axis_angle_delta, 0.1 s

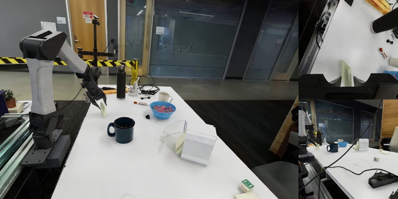R 193 312 65, 26 38 -88, 86 33 40, 38. Camera 294 -530 484, 20 90 -40, 98 -18 9

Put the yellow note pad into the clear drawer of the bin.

position: -0.4 0.1 -0.6; rotation: -0.61 0.75 0.26 2.6; gripper: 0.0
